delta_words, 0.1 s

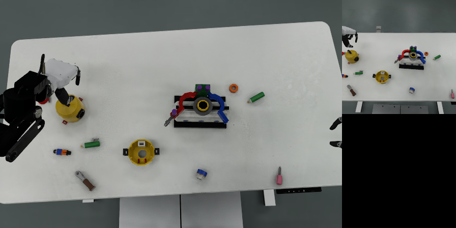R 400 739 177, -80 59 12, 18 5 98, 31, tips -42 124 188, -44 174 205, -49 122 151, -69 128 142, -89 134 133. L -275 813 328, 22 97 -6, 23 1 97, 34, tips 37 94 198, 41 163 211, 44 111 155, 65 115 148, 87 119 142. Camera 959, 0 95 30, 100 0 0

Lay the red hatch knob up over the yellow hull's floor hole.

R open 5t500500500i500499500m500500500r500500500l500500500 L left 37 down 1 away 5 ccw 5 tipleft 1 open 6t500500500i500500500
